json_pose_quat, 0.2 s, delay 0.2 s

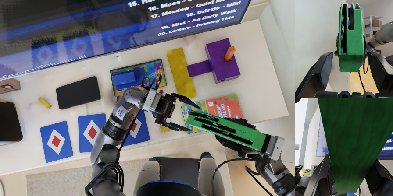R 199 -101 246, 24 74 63, 94 -35 6, 35. L 226 -36 213, -35 -87 34, -93 36 -5, 52. Camera 156 -6 850, 18 12 -98, 3 -99 -12
{"right": {"position": [0.199, -0.101, 0.246], "rotation": [0.506, -0.339, -0.267, -0.747], "gripper": 0.035}, "left": {"position": [0.226, -0.036, 0.213], "rotation": [0.666, 0.306, -0.485, 0.477], "gripper": 0.052}}

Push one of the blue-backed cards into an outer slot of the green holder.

{"right": {"position": [0.204, -0.097, 0.219], "rotation": [0.458, -0.332, -0.368, -0.738], "gripper": 0.000}, "left": {"position": [0.241, 0.001, 0.201], "rotation": [0.668, 0.303, -0.479, 0.482], "gripper": 0.054}}
